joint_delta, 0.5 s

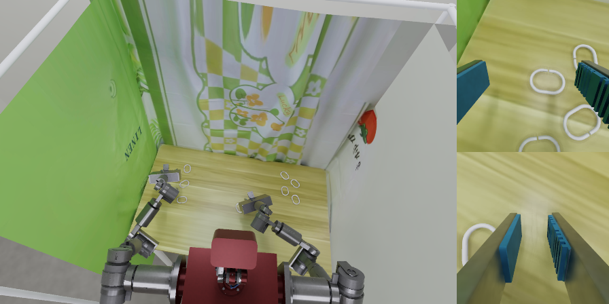R joints 133 -99 29 80 13 -84 -139, 452 -75 33, 49 20 -85, 39 -92 2, 23. L joints -110 -83 121 -103 9 86 -41, 562 360 83, 63 10 -77, 17 -99 1, 74. Camera -97 14 1341, 54 3 -84, 7 -100 1

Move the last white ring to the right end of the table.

R481489482522514495477499
